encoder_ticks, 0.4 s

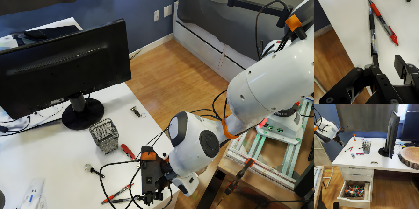R joints 104 40 -45 -130 -51 192 -91, 542 -272 97, 31 -40 -86, -80 -61 -1, 32. Camera 736 -97 877, -53 -35 -77, -55 84 0
3233,2502,1539,573,1472,4228,1015,32

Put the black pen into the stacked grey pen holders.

3232,2548,1526,583,1462,4283,997,32
